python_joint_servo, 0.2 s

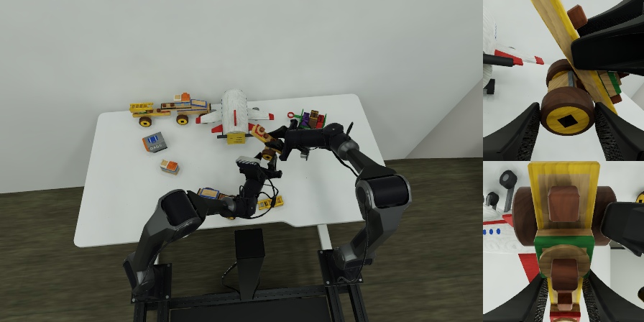R joints 5 99 -62 74 50 68, 388 -112 205, 37 77 -52, -92 39 -8, 31. L joints -63 122 -63 -45 -54 5, 355 -102 151, 87 -46 -16, -38 -85 37, 51. Camera -145 19 1007, 50 -3 -87, -7 -100 -1
right.servo_j([0.085, 1.725, -1.087, 1.293, 0.877, 1.178])
right.gripper.move(0.031)
left.servo_j([-1.095, 2.122, -1.101, -0.784, -0.936, 0.079])
left.gripper.move(0.051)

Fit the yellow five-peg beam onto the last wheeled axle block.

right.servo_j([0.099, 1.744, -1.084, 1.289, 0.889, 1.184])
right.gripper.move(0.000)
left.servo_j([-1.105, 2.106, -1.115, -0.781, -0.946, 0.079])
left.gripper.move(0.010)
